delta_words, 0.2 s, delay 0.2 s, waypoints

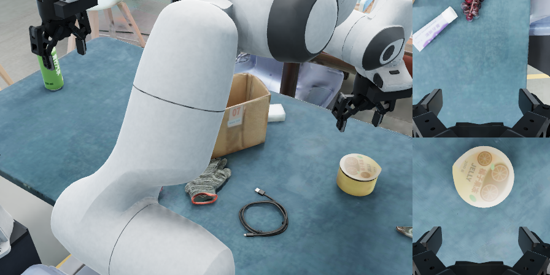R 365 656 838, -2 100 2, -97 -1 -24, 85. L -317 503 886, -3 100 -3, -56 -4 -83, 85. Camera 796, 0 64 77, 100 0 0

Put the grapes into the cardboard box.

R right 2 down 4 near 1 tipnear 1 tipright 1 open 1
